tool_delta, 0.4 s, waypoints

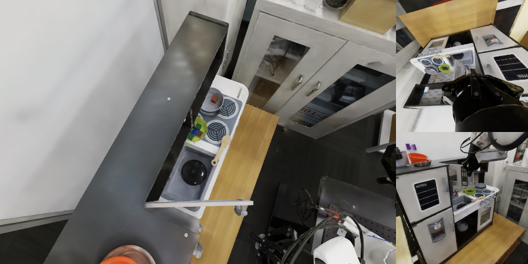R 140 517 -104, -41 87 29, -58 0 -82, 0. Camera 841, 0 95 30, 100 0 0

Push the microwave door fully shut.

R450521528501500500501
